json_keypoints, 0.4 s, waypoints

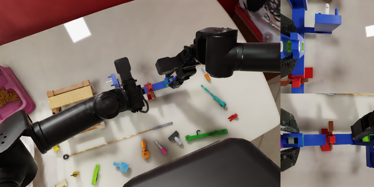R 379 -176 101, 1 26 -96, 100 -2 0, 30. L 379 -5 91, 27 -3 -96, -3 -100 3, 36. Camera 168 29 942, 23 -8 -97, -33 -94 0
{"right": {"points": [377.9, -207.2, 216.4, 354.3, -175.2, 100.5, 404.0, -176.3, 100.7]}, "left": {"points": [346.8, -0.9, 206.1, 378.4, -32.8, 91.4, 380.1, 23.0, 90.0]}}

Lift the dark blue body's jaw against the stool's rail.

{"right": {"points": [377.8, -207.6, 214.3, 369.1, -175.5, 98.6, 389.1, -176.0, 98.6]}, "left": {"points": [348.0, 0.5, 206.3, 379.6, -13.0, 90.9, 380.2, 7.0, 90.5]}}
